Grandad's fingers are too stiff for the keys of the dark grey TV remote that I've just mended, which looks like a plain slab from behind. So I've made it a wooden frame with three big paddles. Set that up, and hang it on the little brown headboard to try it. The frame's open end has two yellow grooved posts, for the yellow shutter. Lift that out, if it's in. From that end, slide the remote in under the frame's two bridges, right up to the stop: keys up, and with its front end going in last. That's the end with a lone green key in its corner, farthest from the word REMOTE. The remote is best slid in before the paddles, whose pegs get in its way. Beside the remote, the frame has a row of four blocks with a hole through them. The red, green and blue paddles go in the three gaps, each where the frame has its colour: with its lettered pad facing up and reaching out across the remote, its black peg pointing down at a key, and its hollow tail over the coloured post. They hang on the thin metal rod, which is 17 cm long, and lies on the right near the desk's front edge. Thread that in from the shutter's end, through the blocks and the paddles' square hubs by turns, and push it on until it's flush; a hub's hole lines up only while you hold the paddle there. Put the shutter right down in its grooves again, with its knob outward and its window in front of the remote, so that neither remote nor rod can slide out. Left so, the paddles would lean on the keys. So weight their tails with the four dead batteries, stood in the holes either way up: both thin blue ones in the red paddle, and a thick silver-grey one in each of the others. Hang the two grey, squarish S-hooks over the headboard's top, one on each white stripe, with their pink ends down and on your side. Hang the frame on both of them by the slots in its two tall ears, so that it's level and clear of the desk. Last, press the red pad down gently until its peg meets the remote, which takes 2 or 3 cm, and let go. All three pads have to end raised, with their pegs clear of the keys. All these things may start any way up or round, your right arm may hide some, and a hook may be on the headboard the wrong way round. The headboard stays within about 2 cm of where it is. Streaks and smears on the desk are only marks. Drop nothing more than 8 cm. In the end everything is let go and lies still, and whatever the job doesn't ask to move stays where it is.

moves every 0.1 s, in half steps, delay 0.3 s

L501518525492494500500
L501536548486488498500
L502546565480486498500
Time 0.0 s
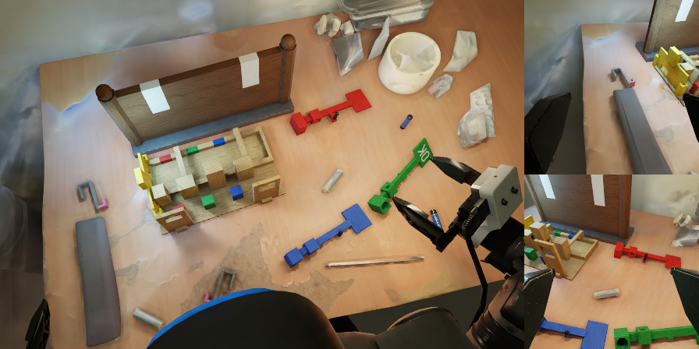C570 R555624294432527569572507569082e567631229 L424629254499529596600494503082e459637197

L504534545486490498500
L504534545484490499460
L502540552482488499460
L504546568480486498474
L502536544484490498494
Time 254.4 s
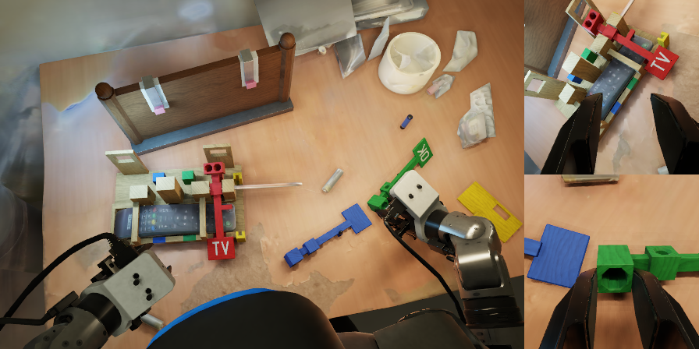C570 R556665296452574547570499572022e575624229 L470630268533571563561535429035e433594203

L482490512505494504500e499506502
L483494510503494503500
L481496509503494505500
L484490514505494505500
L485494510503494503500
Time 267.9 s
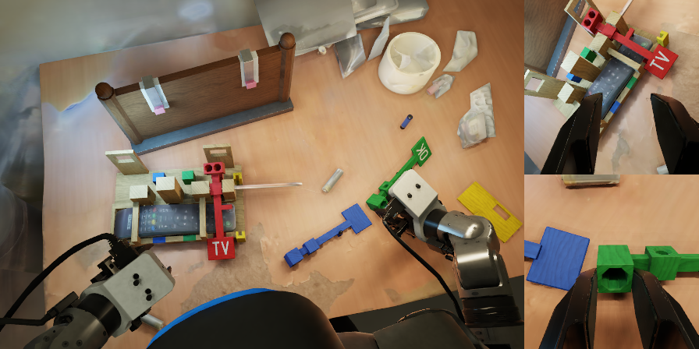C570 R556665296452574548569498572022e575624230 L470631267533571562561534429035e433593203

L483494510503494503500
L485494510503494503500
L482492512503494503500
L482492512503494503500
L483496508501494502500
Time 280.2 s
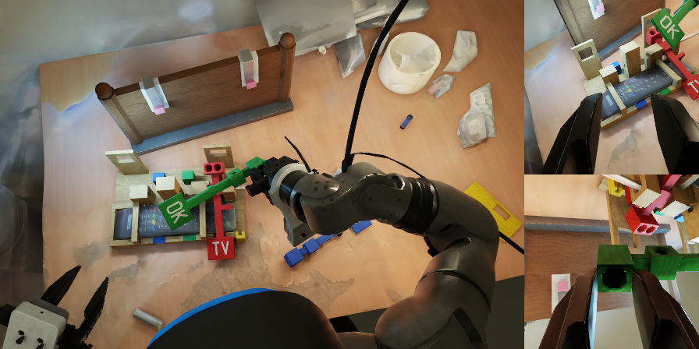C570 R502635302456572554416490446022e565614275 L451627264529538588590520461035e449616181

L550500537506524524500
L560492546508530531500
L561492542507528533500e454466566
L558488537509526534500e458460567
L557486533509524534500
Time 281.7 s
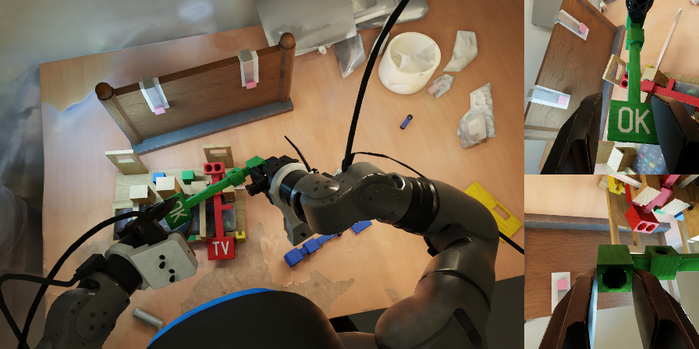C570 R502635302456571555416490446022e565614275 L478626283545547576541564435035e433610212

L505508512506504508500
L507506512507504506500
L507504510507504506500
L504498509507502504500
L502492509507500504500
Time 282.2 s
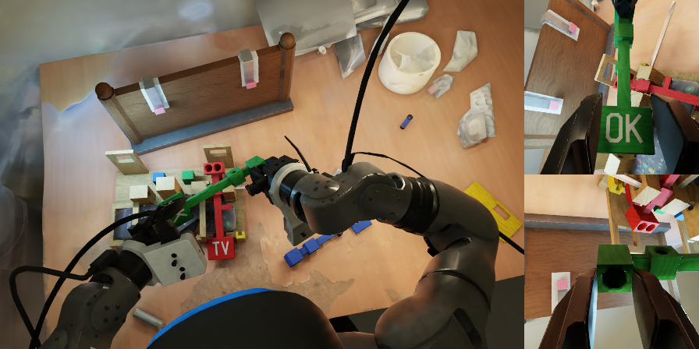C570 R502635302456571555416490446022e565614275 L480630285546549574536566434035e434611214

L500490508506500502500
L500490506505500504500
L500490506505502504500
L500490506505502504500
L502490507506502502500
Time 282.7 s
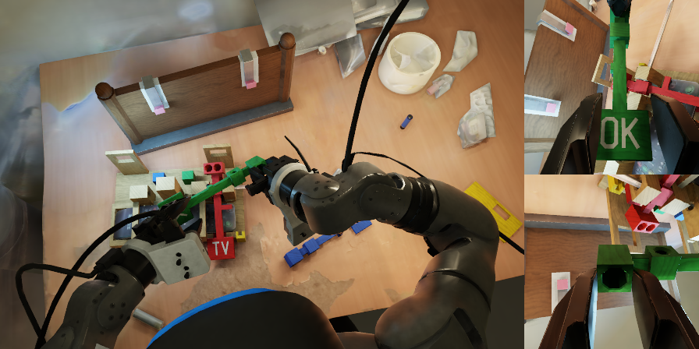C570 R502635302456571555416490446022e565614275 L480631285546549574536566434035e434612215

L500490506506500502500
L500490506506500502500
L500490506505500504500
L500490506505500504500
L501490504505500504500
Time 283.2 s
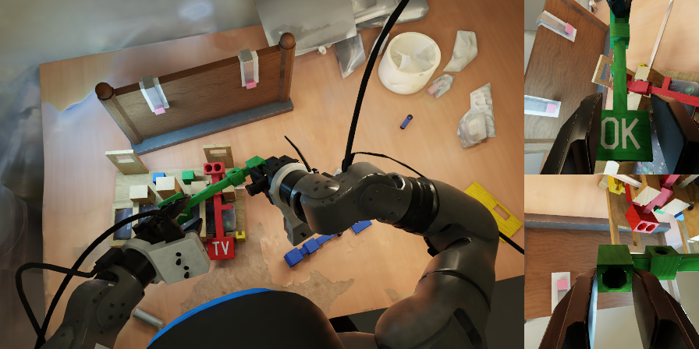C570 R502635303456571555416490446022e565614275 L480631285546549574536566434035e434612215

L503490505506502502500
L503490505506502502500
L500490506506502502500
L500492506
L500492506
L498492506
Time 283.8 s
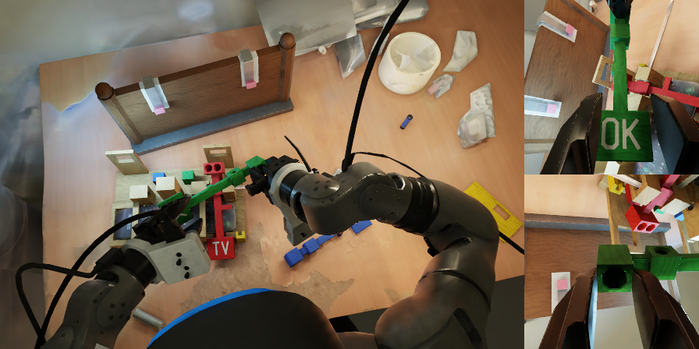C570 R502635303456571555416490446022e565614275 L480631285546549574535567434035e434612215

L498492506
L500492506
L500492506505500504500
L498492506
L500490506505500504500
L501490504506500502500
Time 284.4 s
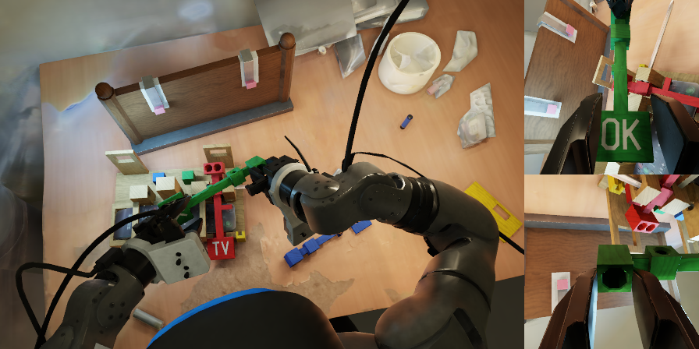C570 R502635303456571555416490446022e565614275 L480631285546549574535567434035e434612215

L501490504506500502500
L503488505506502502500
L502488507505502504500
L500488506505502504500
L500488506506500502500
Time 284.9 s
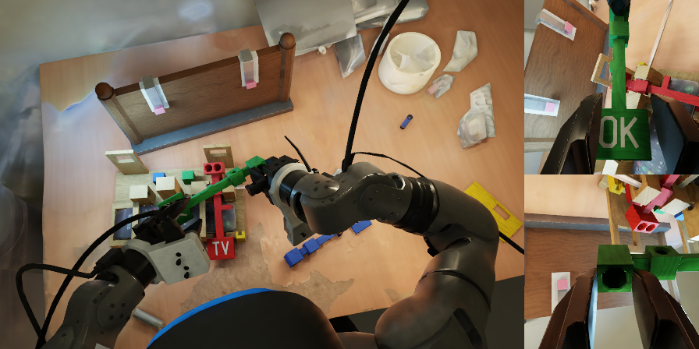C570 R502635303456571555416490446022e565614275 L480632285546549574536566434035e434612215

L500490506506500502500
L500490506506500502500
L500490506506500502500
L500490506506500502500
L500490506506500502500
L500490506506500502500
L501490504505500504500
L501490504
L501494502
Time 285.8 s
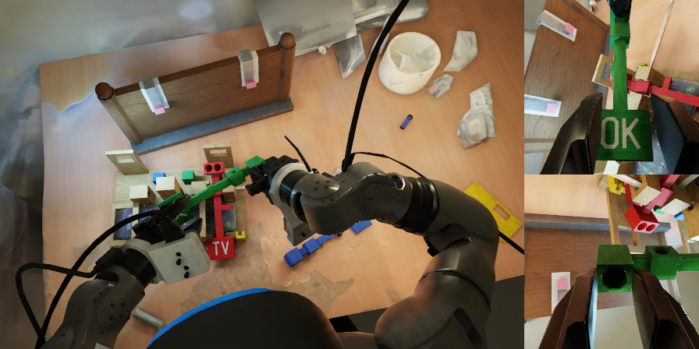C570 R502635303456571555416490446022e565614275 L480631285546549574536567435035e434612215

L501496502
L501496502
L501496502
L501496502
L501496502
